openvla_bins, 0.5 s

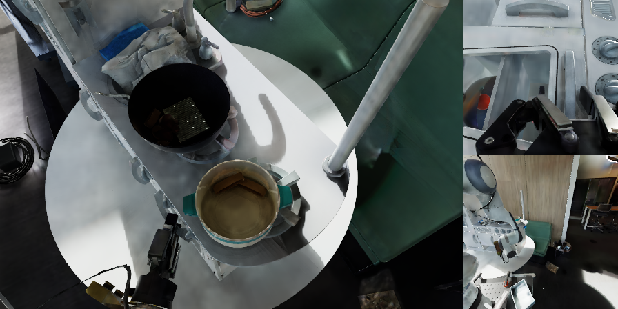R -118 140 714, 17 -83 54, -2 -55 -84, 52. Camera 805, -1 -45 -89

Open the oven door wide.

128 128 128 128 128 128 153
